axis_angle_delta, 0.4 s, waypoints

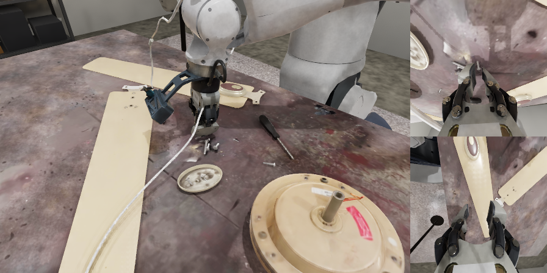R 349 -253 201, 7 41 -91, 97 16 15, 41. L 509 14 18, 8 -3 -100, -34 -94 0, 12. Camera 806 355 384, -51 -57 -65, -74 67 0

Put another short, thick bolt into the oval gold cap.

right position: 0.0 0.0 0.0; gripper: 4.2
left position: -0.1 0.0 -0.8; rotation: 0.49 -0.40 -0.78 0.2; gripper: 1.2
